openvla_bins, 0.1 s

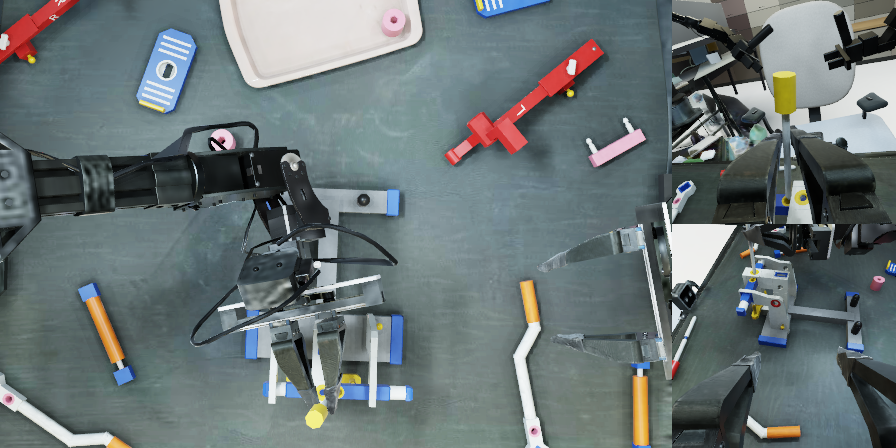R 204 72 687, -91 17 37, -16 -99 4, 58. L -11 166 691, 18 98 -9, -97 19 14, 4. Camera 871, 2 -3 -100

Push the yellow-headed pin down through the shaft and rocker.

128 128 128 128 128 128 255 129 128 128 127 126 128 9
